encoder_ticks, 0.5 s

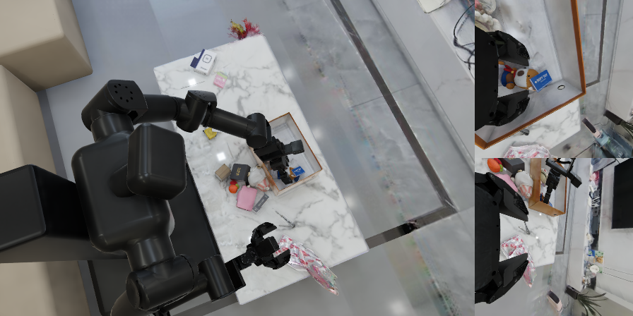R joints 33 -8 -3 -138 -5 48 5, 366 -238 202, 79 9 -61, 13 -99 2, 82. L joints -44 9 -60 -45 66 35 7, 523 7 29, 37 -37 -85, -30 -92 27, 65. Camera 179 -232 1457, 11 26 -96, 93 -36 0
2424,1958,2014,474,1996,2589,2104,82,1543,2152,1366,1540,2801,2448,2131,65

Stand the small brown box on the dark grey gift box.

2406,1923,2179,481,1979,2645,1961,57,1587,2324,1433,1177,2914,2584,2377,65
